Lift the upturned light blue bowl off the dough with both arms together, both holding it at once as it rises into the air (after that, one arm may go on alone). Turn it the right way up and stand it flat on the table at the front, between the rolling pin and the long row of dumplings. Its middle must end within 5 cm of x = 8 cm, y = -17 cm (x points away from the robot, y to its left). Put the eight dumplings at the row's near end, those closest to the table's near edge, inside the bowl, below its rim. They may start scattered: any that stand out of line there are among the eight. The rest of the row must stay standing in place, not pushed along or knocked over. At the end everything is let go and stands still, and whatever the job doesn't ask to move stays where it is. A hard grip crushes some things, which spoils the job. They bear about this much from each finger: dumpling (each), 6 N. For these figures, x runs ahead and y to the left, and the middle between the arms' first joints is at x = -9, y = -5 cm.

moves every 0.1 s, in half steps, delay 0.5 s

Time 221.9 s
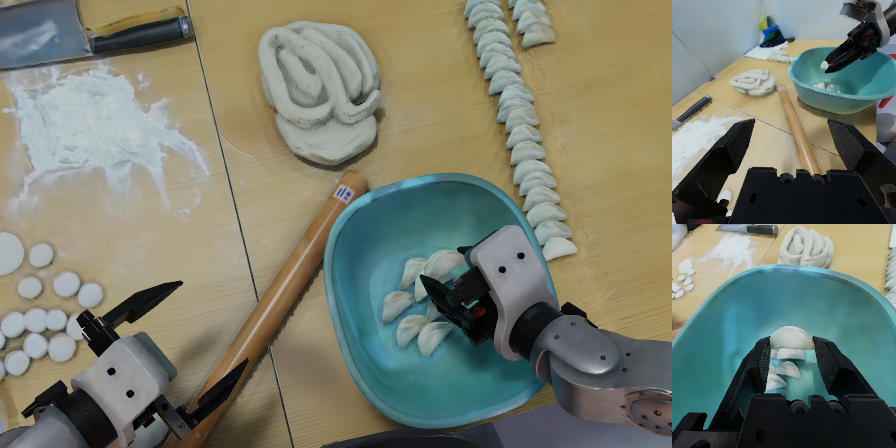C575 R523664286446561558578513561043e587611249 L476648270564546562566509425082e430595212

R488518489496494499521
R494508492498496500521
R495500495498498500513
R493498494
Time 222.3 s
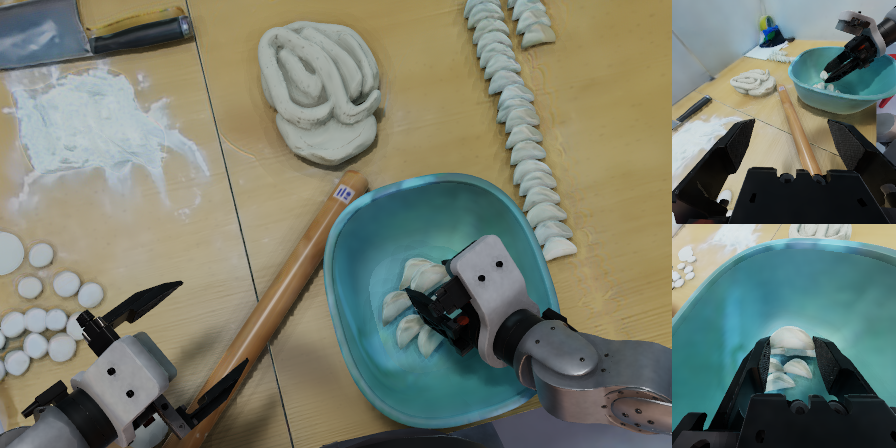C575 R520669283444564553576514563043e586615249 L476648270564546562566509425082e430595212

R493498494
R493498494
R495498497
R512468509517500506500
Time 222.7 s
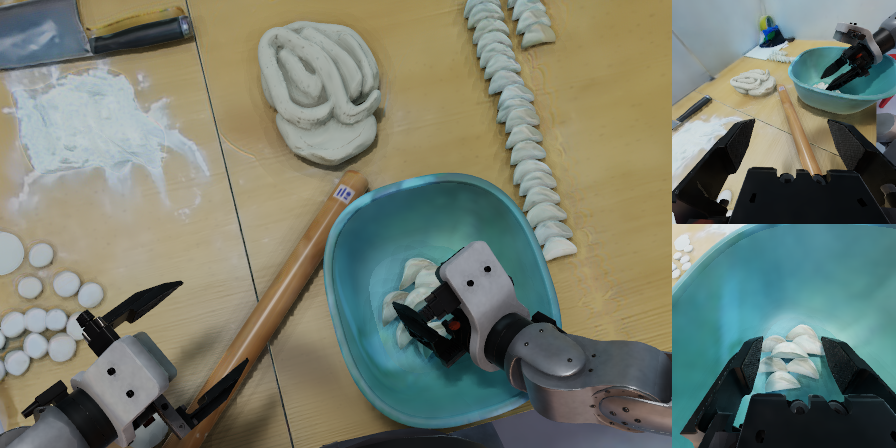C575 R520672283444565552576514564063e585618250 L476648270564546562566509425082e430595212

R528436519533500510500
R542412530547498511500
R540402538552496514500
R551402538553496512500
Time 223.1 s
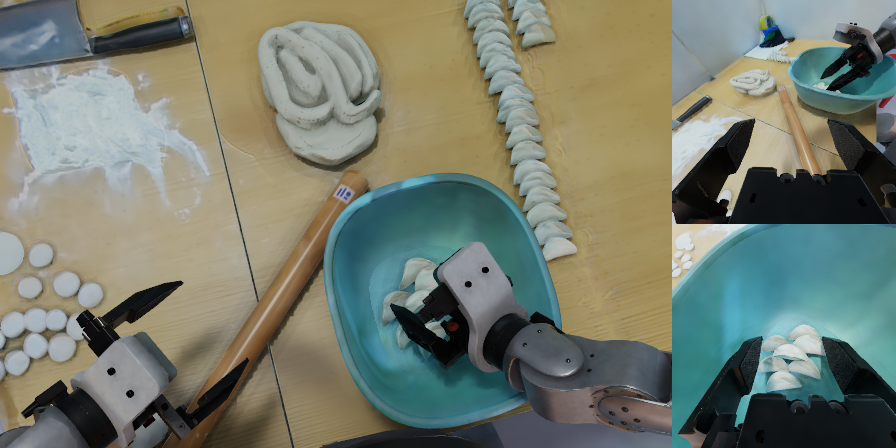C575 R519672282444565551575514564064e586617249 L476648270564546562566509425082e430595212

R563406539555494513500
R574400542552492506500
R582396546551490502500
R583392550543486493500
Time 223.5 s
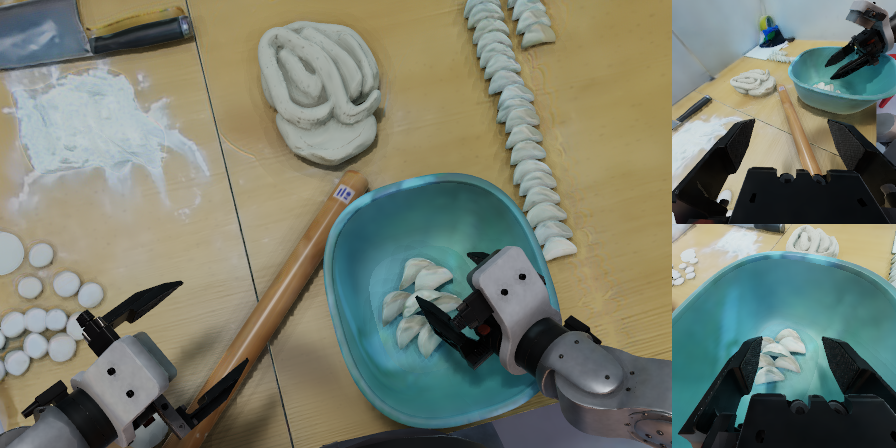C575 R527662285443553562575504566064e588606248 L476648270564546562566509425082e430595212

R586394555537488490500
R561432537523494491500
R537466519511502496500
R516494504
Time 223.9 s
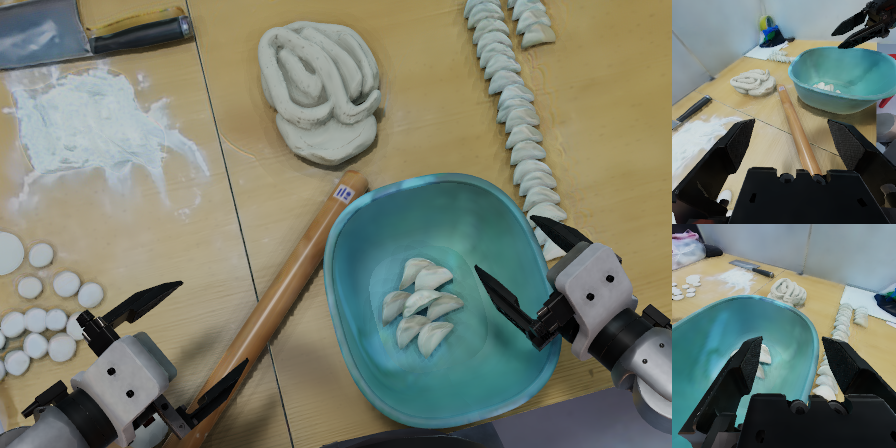C575 R540647292439534571572486568064e585592251 L476648270564546562566509425082e430595212

R512500503
R509502504
R509502504
R508502502
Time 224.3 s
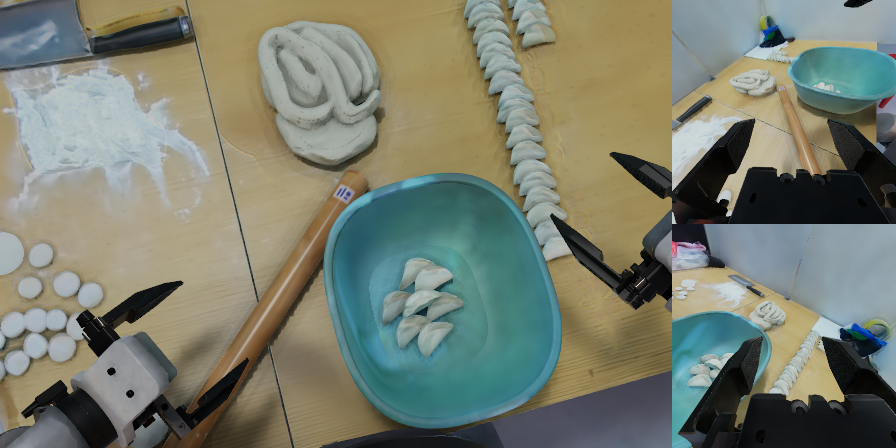C575 R549634298435525572567473569064e579584258 L476648270564546562566509425082e430595212

R504502499
hold
hold
hold
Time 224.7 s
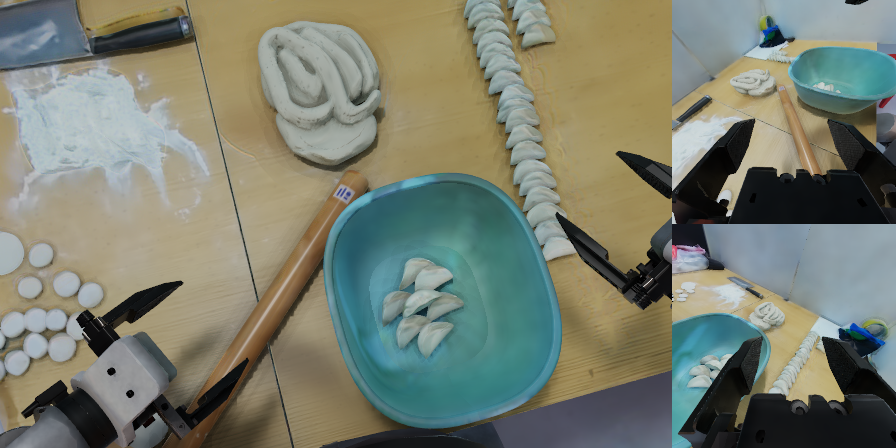C575 R550633298436525573568473568064e579584258 L476648270564546562566509425082e430595212

hold
R503504503e503502497
R511512505500506498500e508506492
R522526509499514496500e516512485
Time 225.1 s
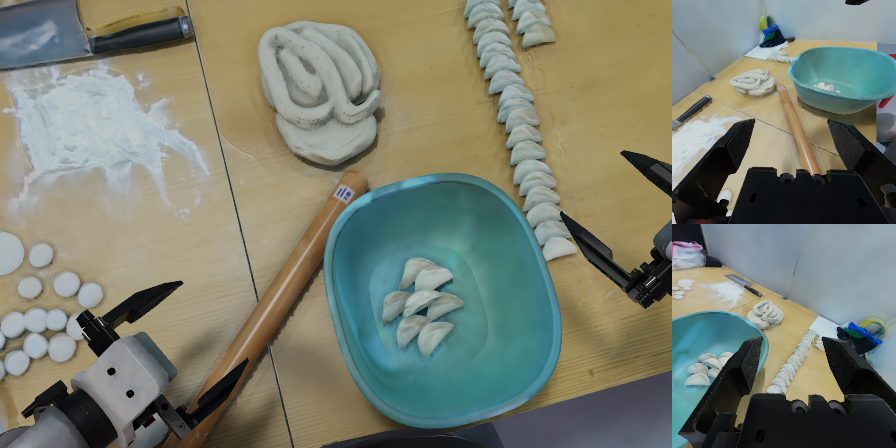C575 R551634298437526573568473568064e579584258 L476648270564546562566509425082e430595212

R534542512496524493500e521520480
R542560514490530491500e524526475
R545576510483534492500e527534471
R544590504477536495500e528542469
R538600495469534499500e525546471
R526606484463532502500e521550472
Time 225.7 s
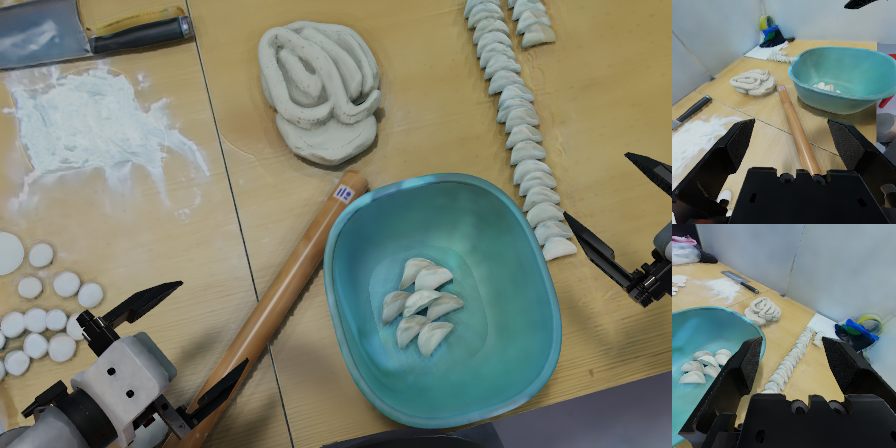C575 R553636299440527576570471565064e581585256 L476648270564546562566509425082e430595212

R511604478462528505500e516550475
R493596476461522509500e511550480
R480588473464516512500e508548483
R475578467464512512500e505542487
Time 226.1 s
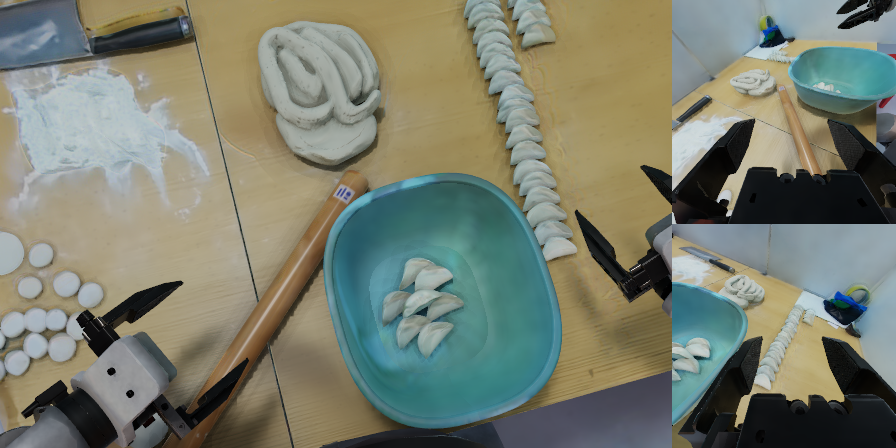C575 R561651301459537583582475551064e586593251 L476648270564546562566509425082e430595212

R472560471471506510500e502534490
R478536480482502508500e501520494
R485514492492500506500e500510498
R490502500
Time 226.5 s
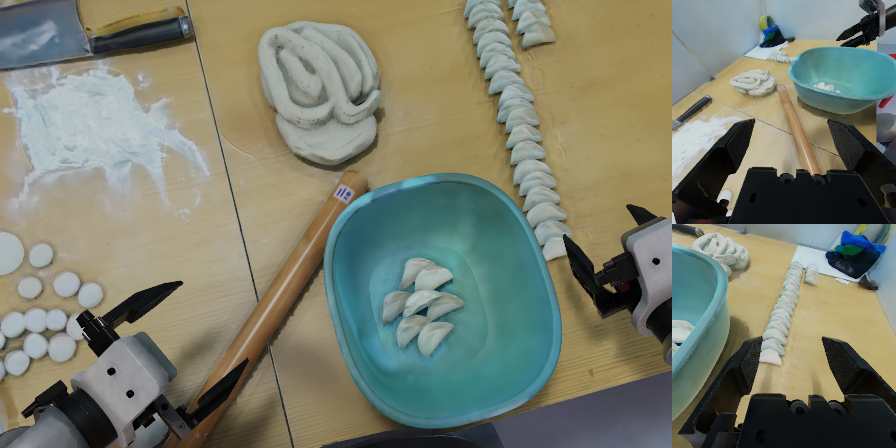C575 R562668297470553579591489541064e588601247 L476648270564546562566509425082e430595212

R494500499
R494498501
R494498501
R494498501
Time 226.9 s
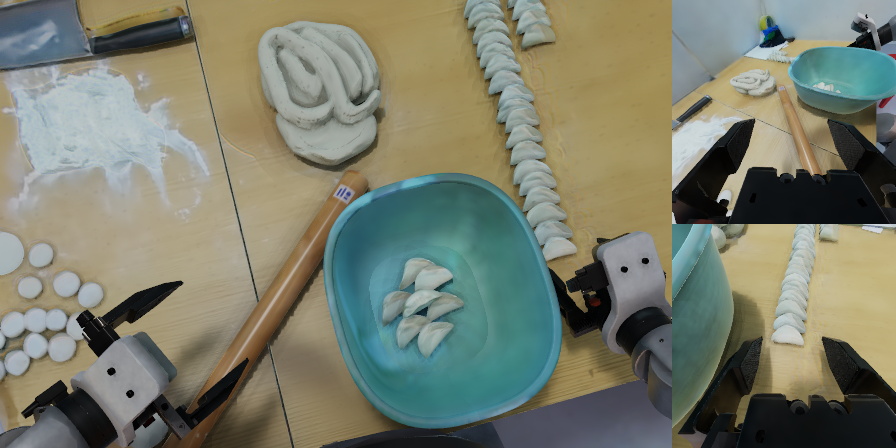C575 R559676293471561573592498539064e589606245 L476648270564546562566509425082e430595212

R494498501
R496498501
R498498501
hold
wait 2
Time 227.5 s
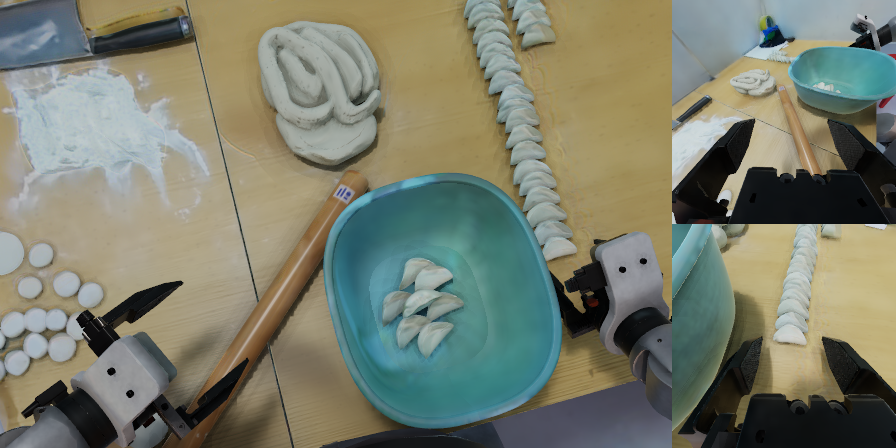C575 R559676292470562573592499539064e589606245 L476648270564546562566509425082e430595212

hold
R499510506500508500500
R497520512500516498500
R496530516500522498500
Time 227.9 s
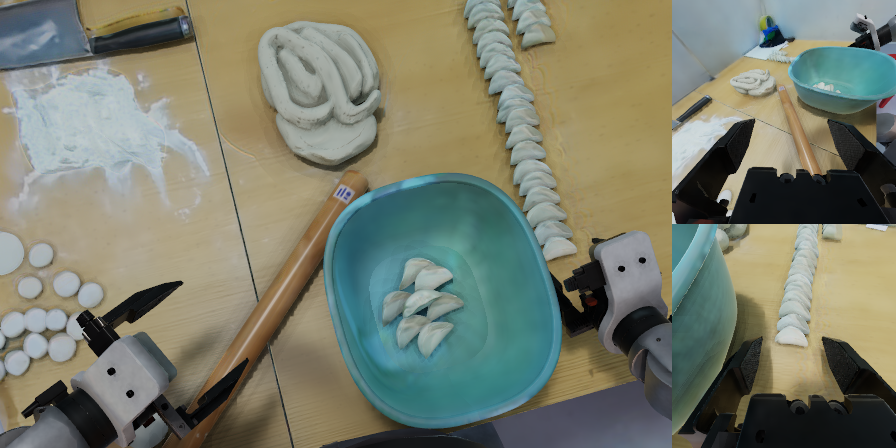C575 R559676293469561573592499539064e589607245 L476648270564546562566509425082e430595212

R501530515499522496500
R502524509499512496500
R505518505499504496500
R505512503499500496473
R502506500500500498473
R500504498499500498484
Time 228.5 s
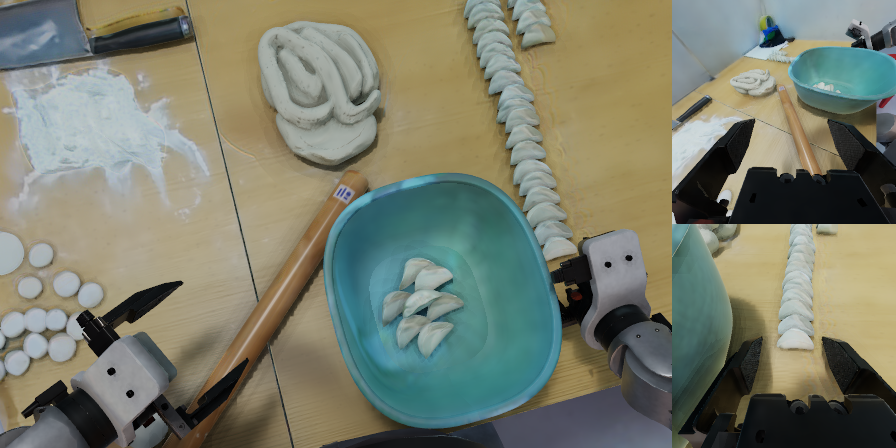C575 R557680295477561576596501528064e588612244 L476648270564546562566509425082e430595212

R502504499
R503504497
R503504497
R504494493
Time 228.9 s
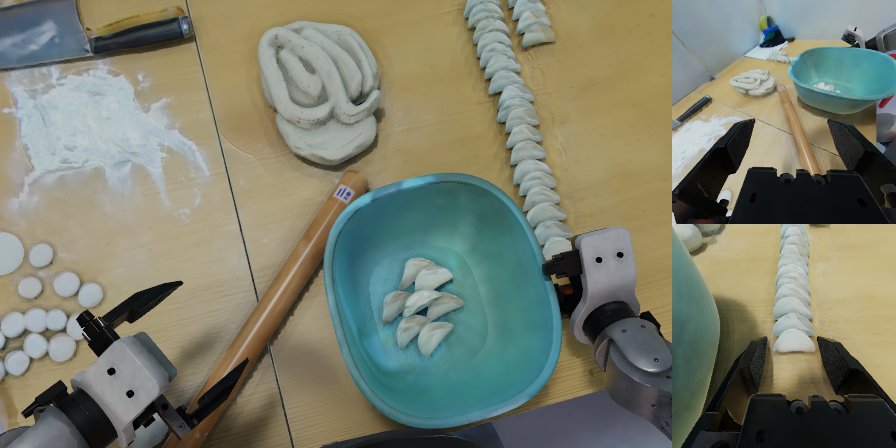C575 R557682296479561576597501526039e588615244 L476648270564546562566509425082e430595212

R505486489
R501458496
R494434507
R492406543512498509500
R490396570519496517500
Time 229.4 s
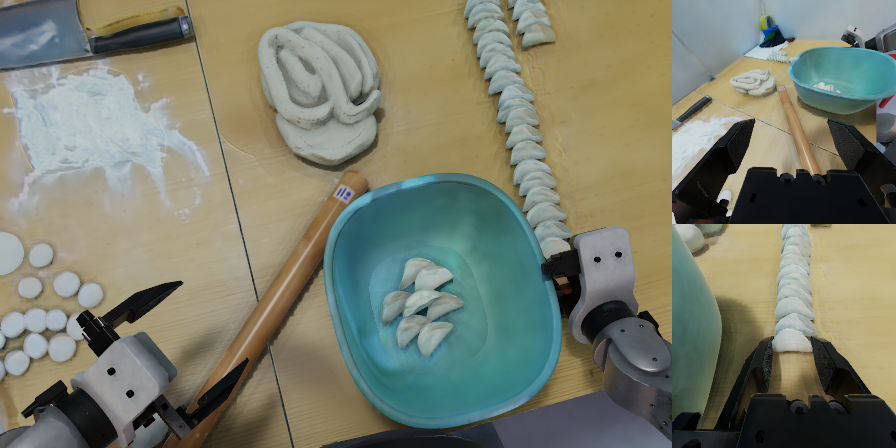C575 R557681296480561576597500526038e588613244 L476648270564546562566509425082e430595212

R492426560515498514500
R492460533510500511500
R493486513504502507500
R495488511505500505500
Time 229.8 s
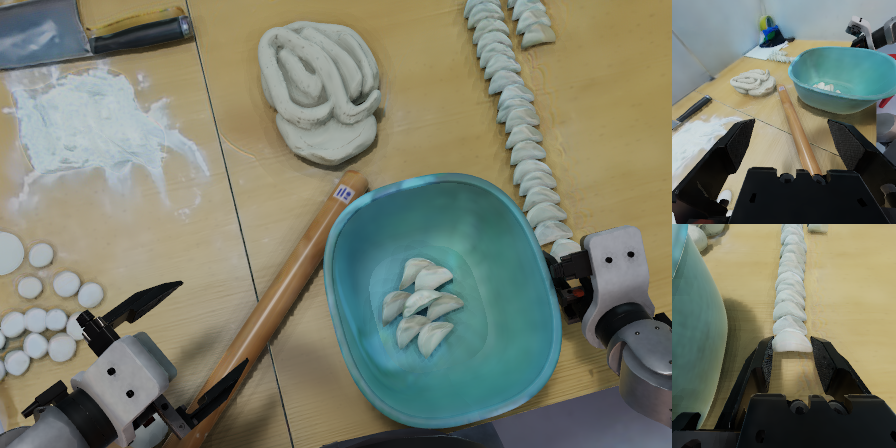C575 R559673296481563575596497527038e588606246 L476648270564546562566509425082e430595212

R496490509
R494490509
R498492508
R499494504
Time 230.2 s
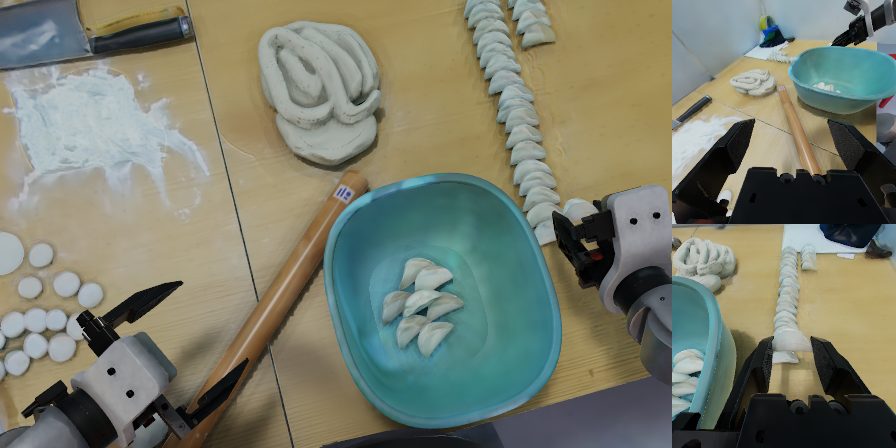C575 R558665302477558578596501528038e588599249 L476648270564546562566509425082e430595212

hold
hold
hold
hold
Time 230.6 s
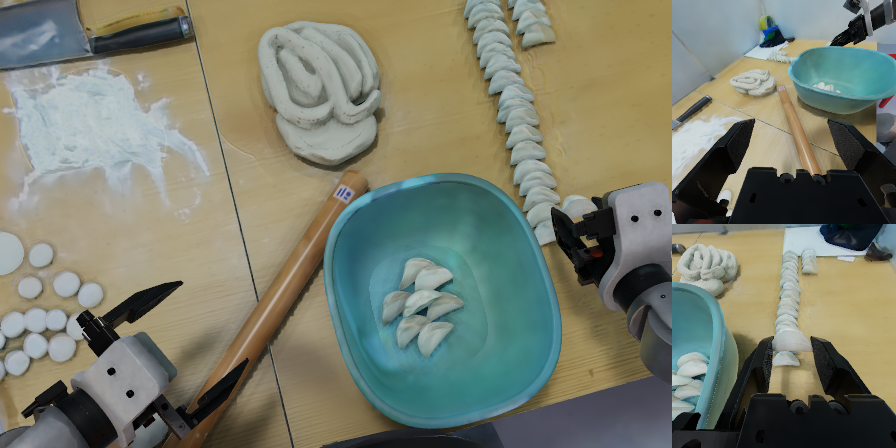C575 R558664303476557579596502528038e588599249 L476648270564546562566509425082e430595212

R493480503501494496500
R484460507501490496500
R448442494501482496500
R417438479498476500500
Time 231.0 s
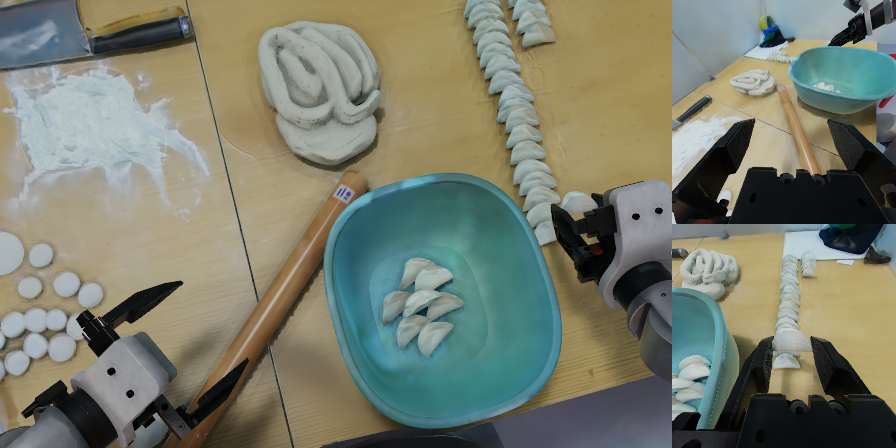C575 R558664303476556579596502528038e588598250 L476648270564546562566509425082e430595212

R422460472496480501500
R445484473496488501500
R464502477495494503500
R466502480496492501500
R468502480496490501500
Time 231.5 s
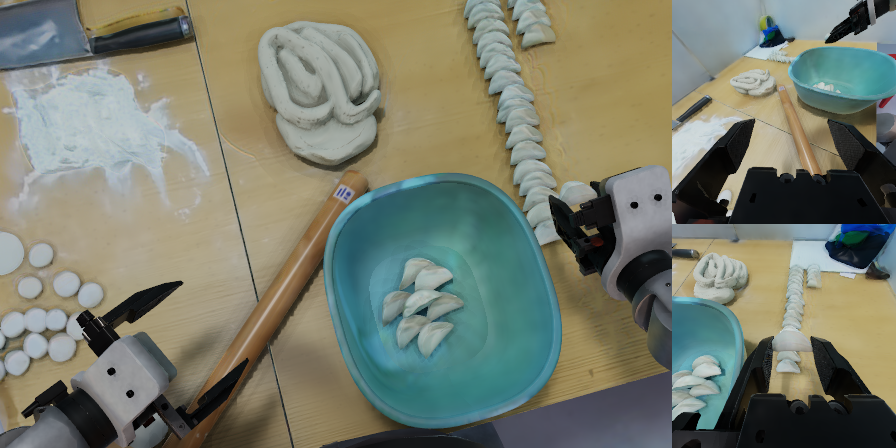C575 R551655303470557577593499537038e585591252 L476648270564546562566509425082e430595212

R466502480496490501500
R466502478496492501500
R466502480496492499500
R475502484498492500500
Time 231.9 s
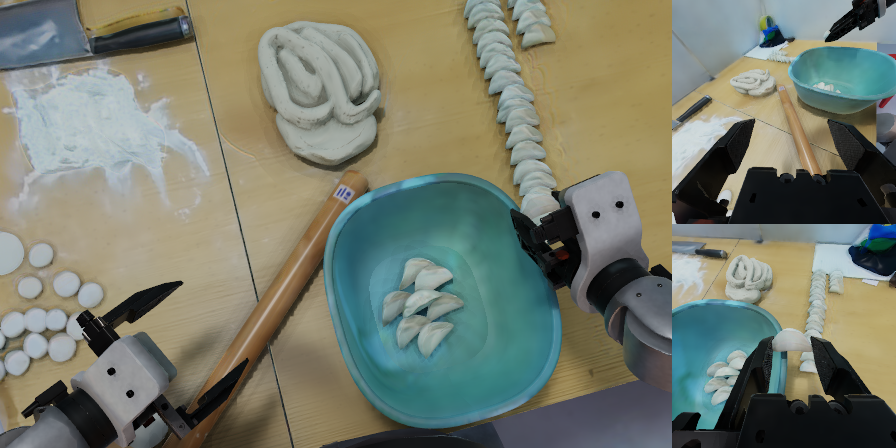C575 R543654299465559573590500543038e584588254 L476648270564546562566509425082e430595212

R479508483496492499500
R480514481494492501500
R476518478492490500500
R477518476492490500500
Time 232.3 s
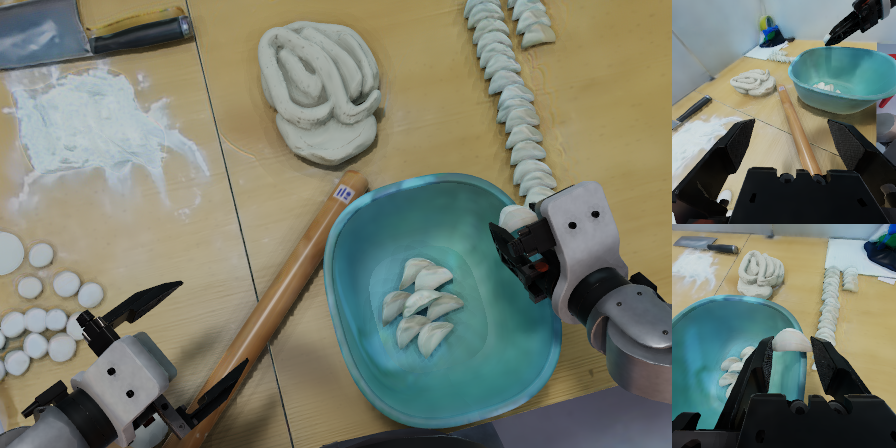C575 R539654296462560570589502546038e584590253 L476648270564546562566509425082e430595212

R477518476492490500500
R475520476492490500500
R477522474492490500500
R478522472490490498500
